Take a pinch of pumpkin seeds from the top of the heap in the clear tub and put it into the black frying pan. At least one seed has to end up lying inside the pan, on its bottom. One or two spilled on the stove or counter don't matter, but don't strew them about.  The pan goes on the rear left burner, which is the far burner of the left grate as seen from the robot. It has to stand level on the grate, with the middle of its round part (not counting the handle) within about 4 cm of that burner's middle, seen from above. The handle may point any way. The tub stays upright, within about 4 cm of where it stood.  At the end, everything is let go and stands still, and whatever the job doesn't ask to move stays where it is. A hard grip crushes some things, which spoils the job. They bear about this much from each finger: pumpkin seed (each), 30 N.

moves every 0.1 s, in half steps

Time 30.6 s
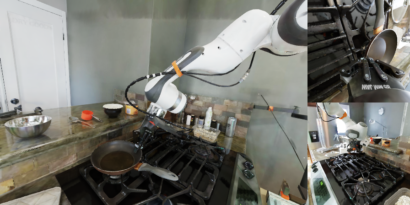C512 R483585378461588472429452449003e585463334

R495504503
R495504503
R498504501
hold
R504502498
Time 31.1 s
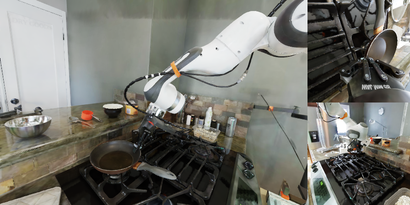C512 R482586379460587471429451449003e584464335

R505502497
R505502497
R505502497
R505502497
R505502497
R505502497
R505502497
R505502497
R505502497
R505502497502500499536
R505502497502500499536
R504502498502500499533
R500496500503500501523
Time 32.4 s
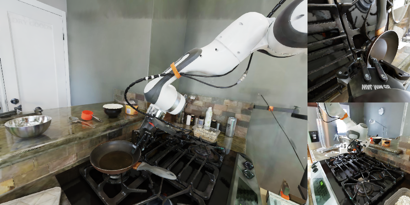C512 R483587378461587471429451449031e584464335

R499492503503500501513
R497490504
R497490504
R497490504
R497492504
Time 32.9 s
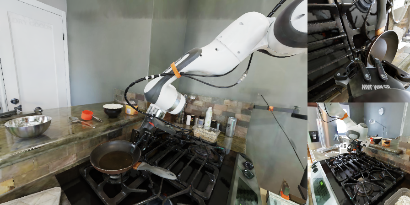C512 R482586379461587471429451449040e584464335

R498494501
hold
hold
hold
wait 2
R509484505
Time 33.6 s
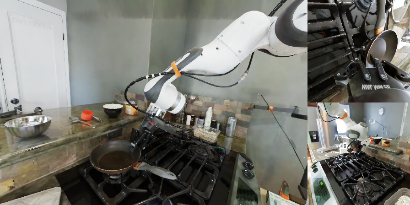C512 R482586379461588472430452448040e585463334

R519466511
R529434519
R541408524
R545390518
R544382512493500499500
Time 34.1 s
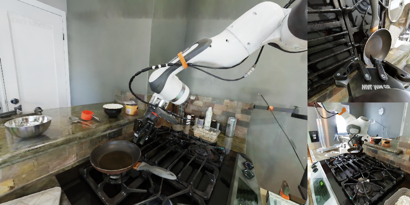C512 R485573383460588474430453447040e590460332

R536398505493500499500
R527416500493500499500
R519452497495500498500
R514478497494500496500
R511496499494500496500
